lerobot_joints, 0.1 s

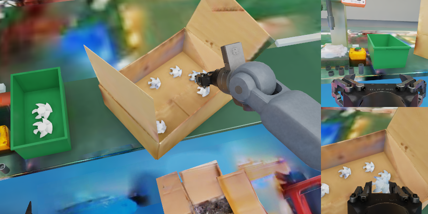R joints 4 25 -41 87 94 -40 22, 660 -387 120, 66 4 -75, 8 -100 2, 38. L joints 99 -81 -35 -127 -10 15 8, 411 203 74, 94 -16 -31, -16 -99 3, 103. Camera 157 -76 850, 49 -18 -85, -25 -97 6
{"right_j1.pos": 3.5, "right_j2.pos": 25.5, "right_j3.pos": -40.8, "right_j4.pos": 86.9, "right_j5.pos": 93.5, "right_j6.pos": -39.6, "right_j7.pos": 21.8, "right_grip.pos": 37, "left_j1.pos": 99.1, "left_j2.pos": -81.1, "left_j3.pos": -34.6, "left_j4.pos": -127.2, "left_j5.pos": -9.6, "left_j6.pos": 15.3, "left_j7.pos": 7.7, "left_grip.pos": 100}

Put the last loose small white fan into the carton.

{"right_j1.pos": 1.6, "right_j2.pos": 33.7, "right_j3.pos": -42.6, "right_j4.pos": 80.7, "right_j5.pos": 92.9, "right_j6.pos": -36.8, "right_j7.pos": 24.2, "right_grip.pos": 0, "left_j1.pos": 99.1, "left_j2.pos": -81.1, "left_j3.pos": -34.6, "left_j4.pos": -127.2, "left_j5.pos": -9.6, "left_j6.pos": 15.3, "left_j7.pos": 7.7, "left_grip.pos": 100}
